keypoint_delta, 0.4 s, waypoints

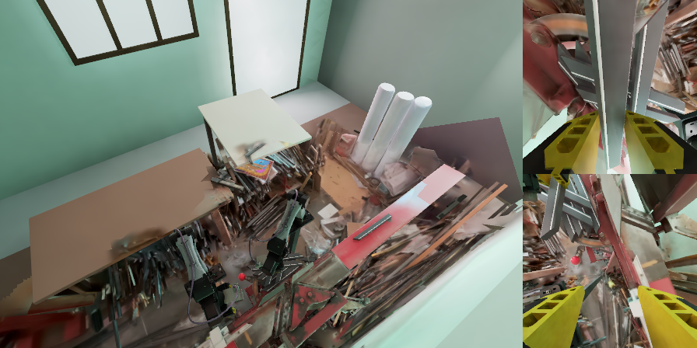R -132 1176 266, 48 87 12, 23 1 -97, 70. L 71 1247 446, 1 100 2, -13 -2 99, 27. Camera 1349, 0 76 65, 100 0 0

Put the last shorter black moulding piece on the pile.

R500500500499500505501500496 L496523493503500471496499525
